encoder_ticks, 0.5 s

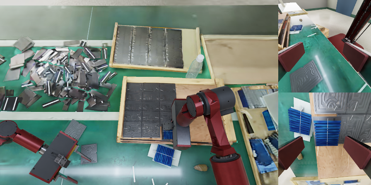R joints 153 -104 -96 -44 -1 108 -73, 559 -125 103, 0 0 -100, 100 -3 0, 77. L joints -121 -64 141 -62 75 -83 -71, 415 230 95, -42 -78 -47, -88 47 0, 79. Camera 404 8 804, 42 1 -91, 1 -100 -1
3793,862,953,1552,2038,3275,1219,77,668,1320,3653,1348,2897,1102,1240,79

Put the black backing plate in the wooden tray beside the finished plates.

3788,854,984,1505,2006,3315,1197,76,668,1320,3653,1348,2897,1102,1240,78
